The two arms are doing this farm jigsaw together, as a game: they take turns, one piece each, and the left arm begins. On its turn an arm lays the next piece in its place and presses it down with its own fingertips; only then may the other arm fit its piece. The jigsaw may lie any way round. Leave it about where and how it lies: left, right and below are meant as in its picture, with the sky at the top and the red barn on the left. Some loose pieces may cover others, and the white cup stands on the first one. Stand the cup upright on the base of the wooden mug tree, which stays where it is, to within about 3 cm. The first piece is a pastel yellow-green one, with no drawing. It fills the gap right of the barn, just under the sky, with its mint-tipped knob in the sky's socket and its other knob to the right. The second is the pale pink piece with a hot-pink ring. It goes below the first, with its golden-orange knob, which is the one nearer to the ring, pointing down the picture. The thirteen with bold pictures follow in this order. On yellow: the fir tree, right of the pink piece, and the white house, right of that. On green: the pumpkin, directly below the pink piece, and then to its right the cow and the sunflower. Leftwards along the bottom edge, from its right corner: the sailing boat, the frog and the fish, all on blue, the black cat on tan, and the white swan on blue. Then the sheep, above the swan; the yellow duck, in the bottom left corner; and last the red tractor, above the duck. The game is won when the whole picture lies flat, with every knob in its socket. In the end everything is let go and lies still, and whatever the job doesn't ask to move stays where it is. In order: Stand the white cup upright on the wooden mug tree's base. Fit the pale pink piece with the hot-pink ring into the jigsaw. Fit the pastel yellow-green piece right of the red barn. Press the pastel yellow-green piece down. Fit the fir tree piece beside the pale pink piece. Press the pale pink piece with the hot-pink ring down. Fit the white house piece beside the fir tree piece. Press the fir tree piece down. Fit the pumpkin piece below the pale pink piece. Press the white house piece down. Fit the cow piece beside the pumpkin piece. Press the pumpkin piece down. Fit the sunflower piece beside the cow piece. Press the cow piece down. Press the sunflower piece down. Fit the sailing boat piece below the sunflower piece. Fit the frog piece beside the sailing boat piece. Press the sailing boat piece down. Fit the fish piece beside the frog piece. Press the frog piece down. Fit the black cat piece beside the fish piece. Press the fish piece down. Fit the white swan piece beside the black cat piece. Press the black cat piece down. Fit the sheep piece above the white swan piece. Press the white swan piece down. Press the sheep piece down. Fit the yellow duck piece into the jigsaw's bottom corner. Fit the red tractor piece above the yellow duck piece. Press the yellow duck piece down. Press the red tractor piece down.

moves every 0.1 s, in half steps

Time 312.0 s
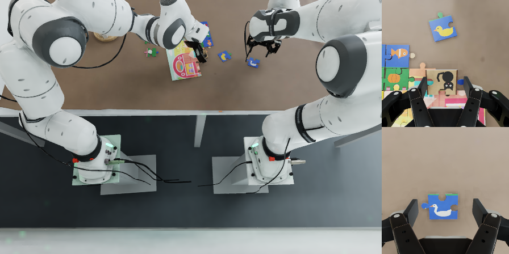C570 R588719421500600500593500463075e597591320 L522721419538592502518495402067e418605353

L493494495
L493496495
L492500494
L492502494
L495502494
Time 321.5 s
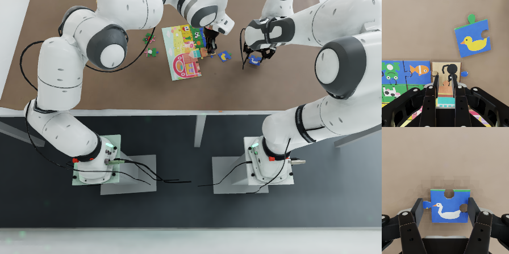C570 R584723417501600500594499465062e596591319 L530726433499600500519501402026e438625364

R499492499 L505518503
L507518505
L507518505
R497504497 L507518505
R497504497 L507518505
R499504499 L505518503
R499504499 L504518502
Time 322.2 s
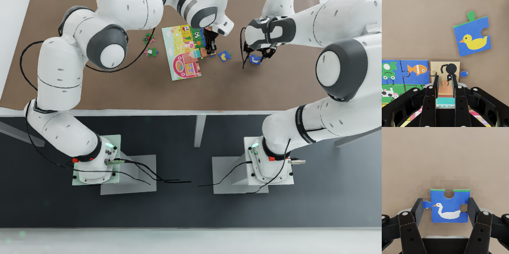C570 R584722417501600501594499465062e596591318 L529727432498600500519500402026e438625364

R499504499 L501520501
L501520501
L501516501
L501516501
L501516501
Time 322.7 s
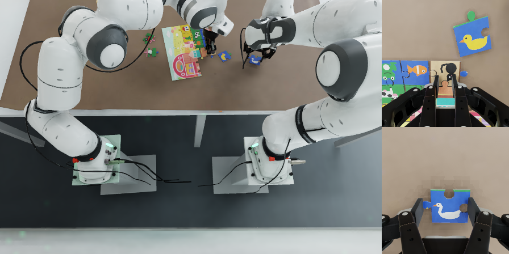C570 R584722416501600501594500465062e596591318 L529727432499600500519500402026e437625364

L501516501
L501516501
L500516500
L500516500
L500516500
L500516500
L500516500
L500516500
L500516500
L500516500
R497496500500496500490 L504502502
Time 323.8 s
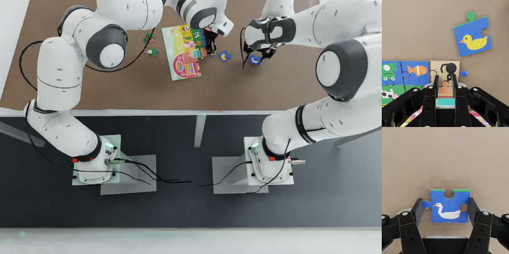C570 R584722416501600501594500465062e596591318 L529727432499600500518501402026e437624364

R494490500500492500490 L507488505
R487488501501482499490 L508474506
R480486502501474499490 L509460508
R473486503504462499490 L494454505
R469484504506456498490 L474450501
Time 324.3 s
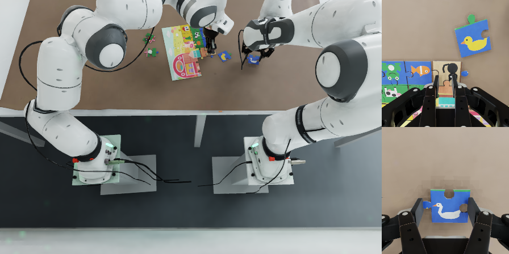C570 R581722417500600502598500479062e596591318 L529725433500600501518501402026e436623364

R466484504507454499490 L442458492497504500518
R467484502509452498490 L418466482496506501518
R476486500506462498490 L421474477496506501518
R480488496506466498490 L417476475
R482488495506466498490 L417478472497504497500
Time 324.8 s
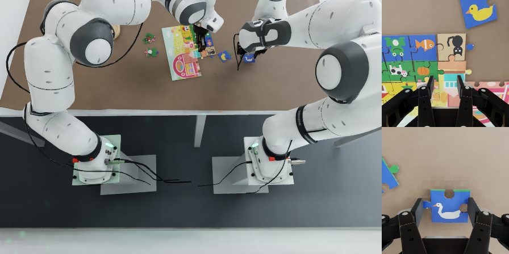C570 R575721418499600505600500506062e596591318 L516722433498600501515501401044e430616361

R482490495506466498490 L411480472496504496500
R482490495506464498490 L405480471498506494500
R479488494507464499490 L403480471498506494500
R479488494507464499490 L404478473499504496500
R479488494507464499490 L405478471499504496518
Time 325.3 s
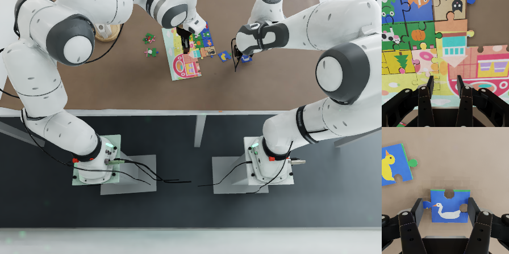C570 R571721418498600508596499528062e596591318 L498722431498600501511501401045e420607355

R481488493506464500490 L407478473499504496518
R481490493506464500490 L408478474499504496517
R481490493506464500490 L408478477499504496500
R479490494505464503490 L408478477500504494500
R479490494505466503490 L411476480499504493500
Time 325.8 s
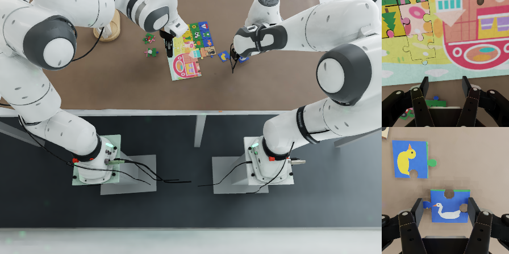C570 R567721419496599510587498550062e596591318 L480722427497600500508500400063e412601347

R476490494505464503490 L409476482500504494500
R476490494505462503490 L408476483500504494500
R478490493504466504490 L420476485500504494500
R473490494504462504490 L422476484502504493500
R472492495504456504490 L421476487502504493500
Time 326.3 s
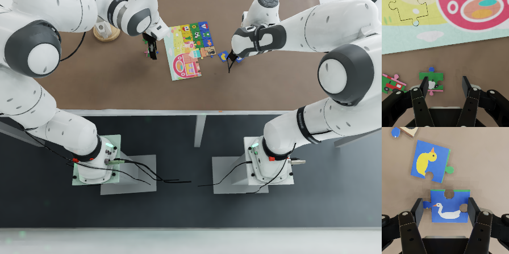C570 R562720419491599512572498569062e596591318 L462722424497600499504500400063e406597338

R468492497504450504490 L427476487502504493500
R465494496505448506490 L434476489502502493500
R463494498505448506490 L454476493502502493500
R465496499505448506490 L469476495502502493500
R463498501504448504490 L489476499502500493500
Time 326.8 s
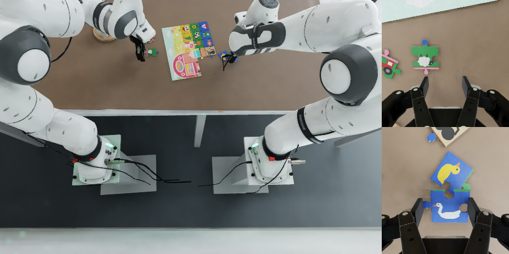C570 R556720418484598511545497589062e597591318 L450721422497600500501500400063e403595332

R463500503502448506490 L500478503502500493500
R461500505502448506490 L507478505502498493500
R461500510500446506490 L509478508502498493500
R460502512498448504490 L509478508502498493500
R462504512497452503490 L509478508502498493500
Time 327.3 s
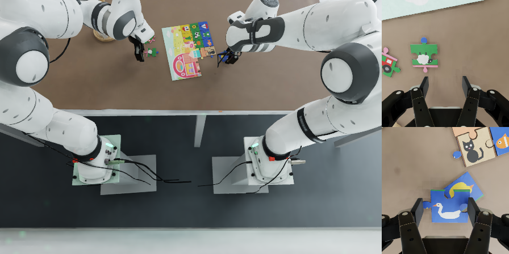C570 R550719417477597508512495599062e597591320 L449721421498600500502500400063e402594331

R470504511497464503490 L508480506
R472506511496470501490 L507484505
R475506508494472502490 L505490503
R478504509494474502490 L506498500
R478504509494476502490 L504502499
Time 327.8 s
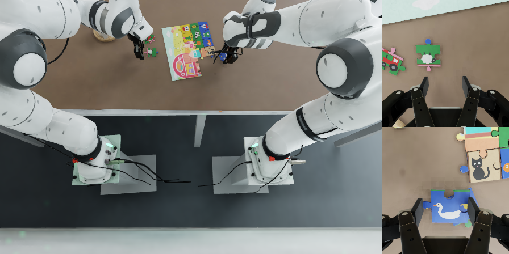C570 R546720418474596503493495600062e596591323 L450718422500600501502501400063e401594329

R478504509496476501490 L503504497
R480506507496480501490 L501504499
R483508507494484500490
R487506506494490500490
R491506508494494500490
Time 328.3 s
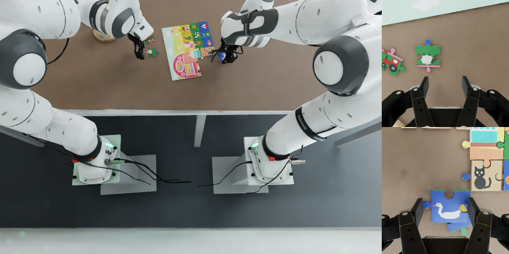C570 R544720418473596501483494598062e595592325 L450718422500600501502501400063e401594329

R493504507494496500490
R493502507494496500490
R493502507494498500490
R493502507
R495502507
